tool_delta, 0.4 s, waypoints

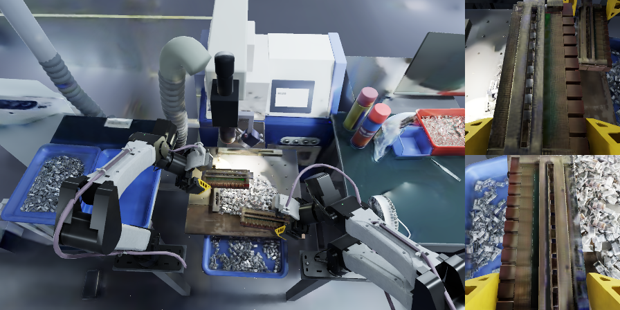R 147 810 297, -67 73 10, 16 1 99, 62. L -76 727 404, 78 62 -3, -4 -1 -100, 62. Camera 871, 0 83 55, 100 0 0

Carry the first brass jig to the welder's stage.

R517498496503509496484 L500500500500500500484
